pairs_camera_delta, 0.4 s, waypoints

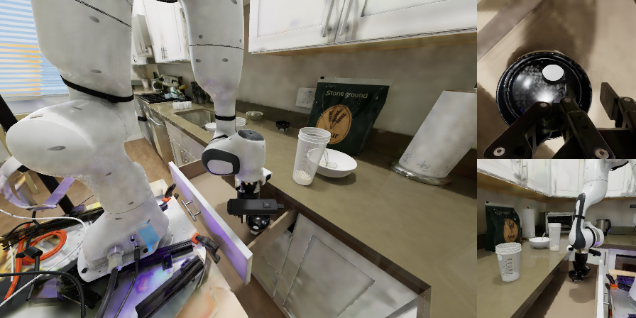R 32 229 571, -1 86 51, -100 -1 0, 34. Camera 855, 0 -86 -51

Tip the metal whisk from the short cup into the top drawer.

position x=-1 y=-12 z=-8 rotation rx=+0.5 ry=-0.4 rz=+0.3 grip=+1
